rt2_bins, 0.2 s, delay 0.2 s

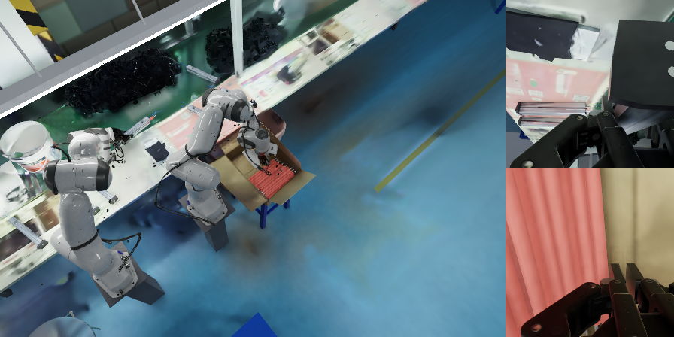R 29 -725 -166, -1 -5 -100, 100 -9 -1, 12. L 505 -170 136, 14 -70 -70, 98 19 0, 32. Camera -677 -28 1675, 34 -30 -89, -64 -76 1

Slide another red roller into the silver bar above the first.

0 126 125 129 125 129 135 175 128 128 128 128 128 128 254
